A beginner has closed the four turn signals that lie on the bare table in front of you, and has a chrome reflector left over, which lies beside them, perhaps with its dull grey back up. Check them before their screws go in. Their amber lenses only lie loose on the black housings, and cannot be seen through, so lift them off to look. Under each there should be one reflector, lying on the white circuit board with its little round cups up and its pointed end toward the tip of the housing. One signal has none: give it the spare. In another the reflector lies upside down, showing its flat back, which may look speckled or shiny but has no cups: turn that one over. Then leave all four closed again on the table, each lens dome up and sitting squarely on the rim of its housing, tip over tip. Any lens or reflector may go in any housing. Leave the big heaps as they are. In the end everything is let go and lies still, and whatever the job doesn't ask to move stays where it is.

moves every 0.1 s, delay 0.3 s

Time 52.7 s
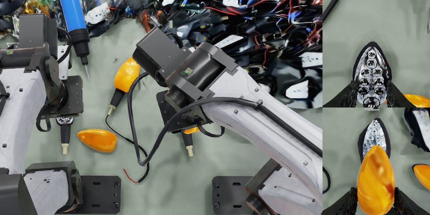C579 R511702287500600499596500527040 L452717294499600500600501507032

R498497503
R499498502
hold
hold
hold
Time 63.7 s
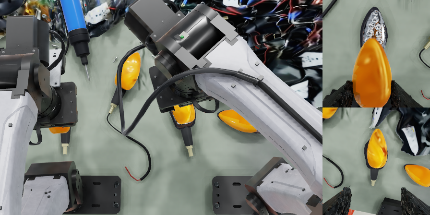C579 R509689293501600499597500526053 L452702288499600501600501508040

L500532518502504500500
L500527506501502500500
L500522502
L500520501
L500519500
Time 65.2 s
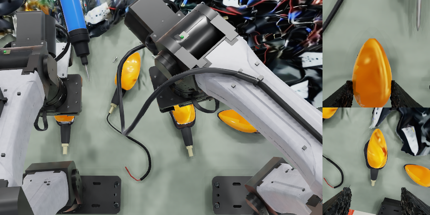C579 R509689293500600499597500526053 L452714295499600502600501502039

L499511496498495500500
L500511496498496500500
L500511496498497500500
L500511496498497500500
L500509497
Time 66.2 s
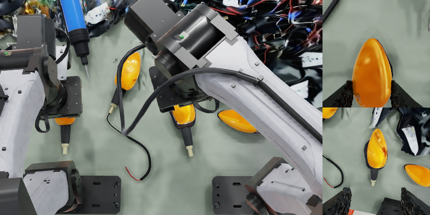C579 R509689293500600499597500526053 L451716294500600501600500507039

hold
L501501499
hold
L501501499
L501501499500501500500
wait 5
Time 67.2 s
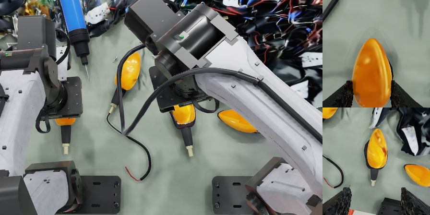C579 R509689293500600499597500526053 L451717294499600500600501508039

hold
R510498506499505500500 L500500501501501500514
R519495512499511500500 L500500501501501500514
R536490519500520500517 L500500501501500500509
R548487520499525499517
R561484515498531499527
R568481508497533499519
R570480498497534499515 L500489500
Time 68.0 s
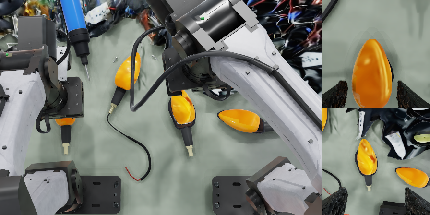C579 R516688300499600500600501509065 L451717294499600501600501508052

R569478489498534500506 L501479500
R560480481498530500500 L501457503
R550481477497526500500 L501437506499501500500
R534486478497518500500 L502424512498501500538
R522489480497512500500 L503423511495502500538
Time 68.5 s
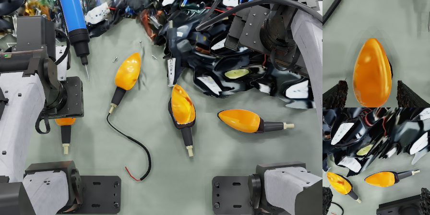C579 R544682308499600500591501458093 L451715294499600502600501508052

R509493483497505501500 L504435504492502499522
R502494487 L504448499490501499500
R498494489 L504465492489501499500
R498495491 L504473491490501499500
R498495491 L504485490492500499500
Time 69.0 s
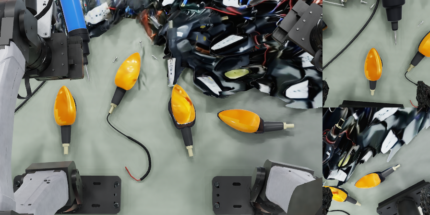C579 R557679305499600499577500437093 L451687306498599510600501506092

R498495491 L503492490493500499500
R498496493 L503496491494500499500
R498497495 L503496494496500499500
R499499497 L503496496497500499500
L503496497497500499500
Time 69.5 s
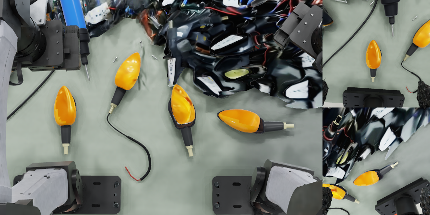C579 R557678303499600498578500437093 L451679305499600505600501505092

L502496498
L502497499
L502499498
hold
hold
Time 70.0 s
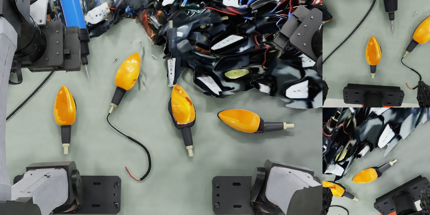C579 R557677302499600498578500438093 L451678304499600502600501505092

hold
hold
R491506509502495499500
R482512517504489499500
R465522523505480499487
R453532525504475500487
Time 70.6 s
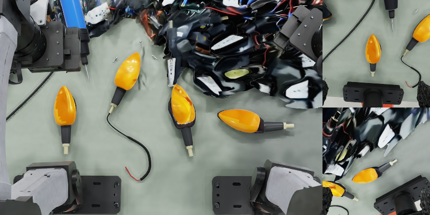C579 R557677302499600498578500438093 L452678304499600501600501505092

R440540519503470500476
R434544515503468500482
R431548505502467500484
R431549497501467500492
R438546488500470500500
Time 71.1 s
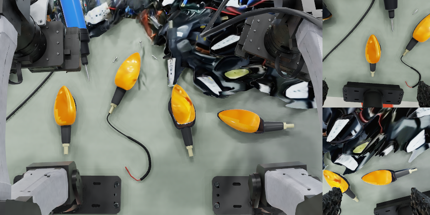C579 R539684306499600501595501468069 L452678304499600501600501505092

R443543482500472500500
R457537481500478500500
R467533481500482500500
R483528488499491499500
R493526493498496498500
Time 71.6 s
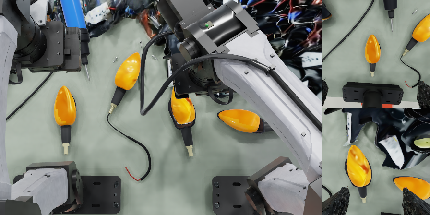C579 R514699298500600500599500515057 L452678304499600501600501505092

R499521497498500498500
R500517498
R499514498
R499513498
R500513497
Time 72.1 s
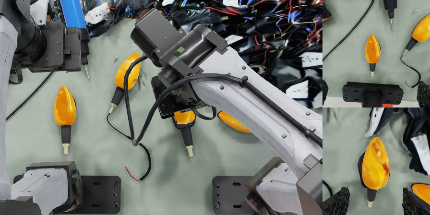C579 R509704294500600500596500527057 L452678304499600501600501505092

R500513497497500498500
R500511497
R500506499
R500503499
hold
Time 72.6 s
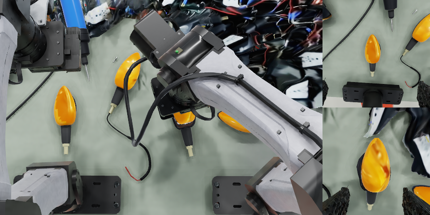C579 R509707294501600499596500528057 L452678304499600501600501505092

hold
hold
hold
R498507502501501501500
R496515504502501502500
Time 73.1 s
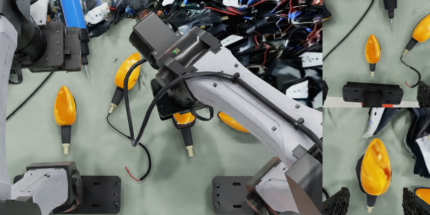C579 R509708294501600498596499527057 L452678304499600501600501505092

R497519502
R498519502501500501500
R498513501
R498510501500500500500
R498505501
R499503501
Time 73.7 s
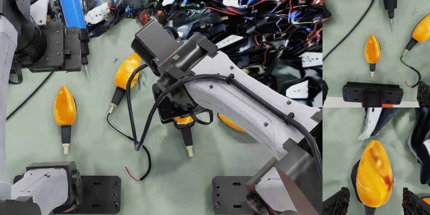C579 R510714293501600498596499527057 L452678304499600501600501505092

hold
hold
hold
R500500500500500500478
R500500500500500500478
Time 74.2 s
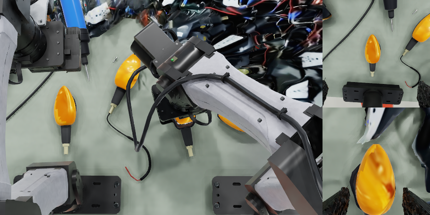C579 R509716293501600498596499527057 L452678304499600501600501505092

R500500500500500500489
R500500500500500500495
hold
hold
R500499500500500500506
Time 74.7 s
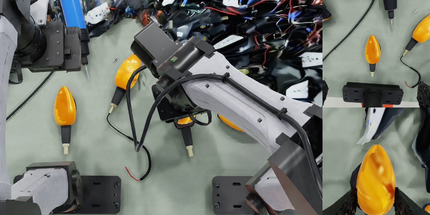C579 R509716293501600499596499527040 L452678304499600501600501505092

R500498500
R500498499
R500498498
R500498498
R500498498
R500499498
R501500498
R501500498
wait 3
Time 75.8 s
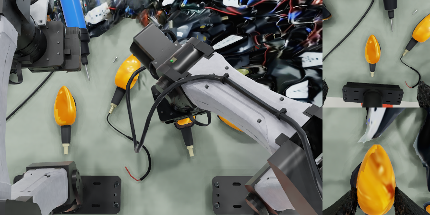C579 R509716293502600498596499527040 L452678304499600501600501505092

R500499499500500501514
R500499499500500501514
R500498500500500501509
R498497501
R498497502
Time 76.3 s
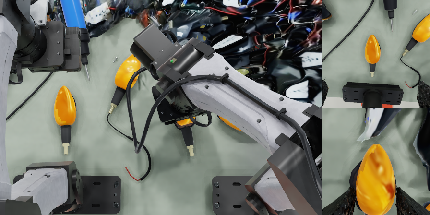C579 R510716293502600498596499527048 L452678304499600501600501505092

R498497502
R499487502
R499477502
R507457507501503500500
R515442512500506500500
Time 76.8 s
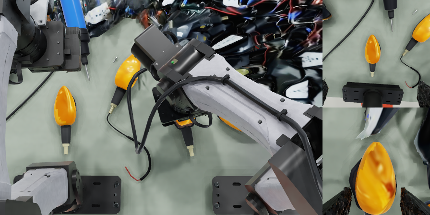C579 R510716292501600498596499527053 L452678304499600501600501505092

R536442516499512499518
R555450516497516497518
R568460507494517496528
R569464501494517496519
R566464493495516497515
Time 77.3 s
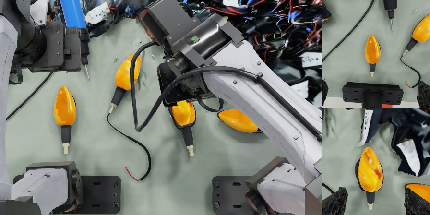C579 R513699299497600503599503516065 L452678304499600501600501505092

R563463487496515498506
R555466481496512498500
R547470478496510498500
R533477479496506499500
R523482482496503499500
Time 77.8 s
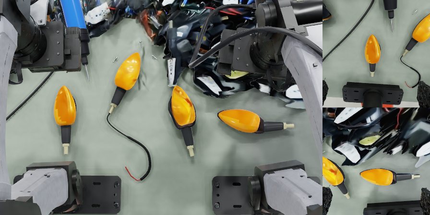C579 R540685303499600501598502483093 L452678304499600501600501505092

R513488488497500499500
R507491493498498499500
R504494496498498499500
R503494498
R503494499
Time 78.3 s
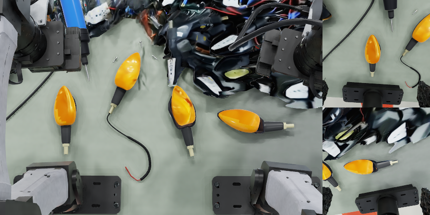C579 R551679298499600499596501471093 L452678304499600501600501505092

R504494499
R503496499
R502498499
hold
hold
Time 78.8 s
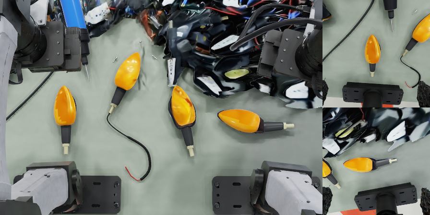C579 R551677297499600499596501472093 L452678304499600501600501505092

R502501500
R502502501
R502501501
hold
hold
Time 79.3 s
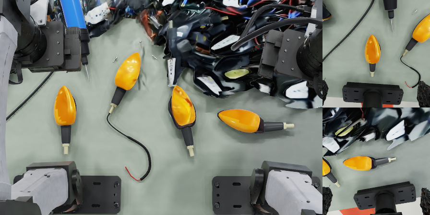C579 R552677297499600498596501473093 L452678304499600501600501505092

hold
hold
hold
hold
hold
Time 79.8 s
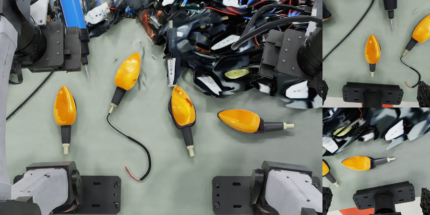C579 R552677297499600498596500473093 L452678304499600501600501505092

hold
hold
hold
hold
hold
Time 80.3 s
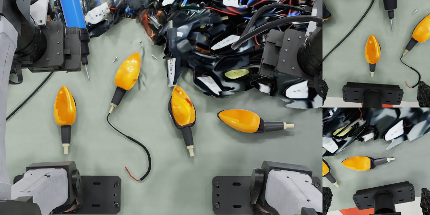C579 R552677297499600498596500473093 L452678304499600501600501505092

hold
hold
hold
hold
hold
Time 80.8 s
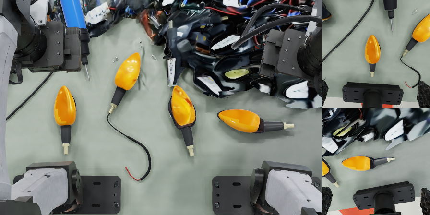C579 R552677297499600498596500473093 L452678304499600501600501505092

done
